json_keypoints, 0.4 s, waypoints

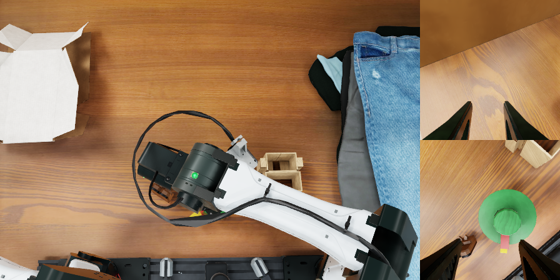R 175 11 164, 22 -12 -97, -78 -62 -10, 57. L 131 575 204, 35 68 -64, 89 -46 0, 31. Camera 29 35 866, 32 -3 -95, -1 -100 2
{"right": {"points": [148.5, 25.1, 280.6, 204.4, 34.7, 168.1, 144.8, -12.8, 160.5]}, "left": {"points": [88.5, 493.4, 281.1, 153.4, 563.9, 204.5, 108.2, 587.1, 204.4]}}

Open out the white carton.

{"right": {"points": [139.2, 79.7, 270.9, 229.9, 117.4, 195.8, 200.8, 76.1, 163.7]}, "left": {"points": [88.7, 492.8, 280.6, 153.4, 563.9, 204.4, 108.6, 586.8, 204.3]}}
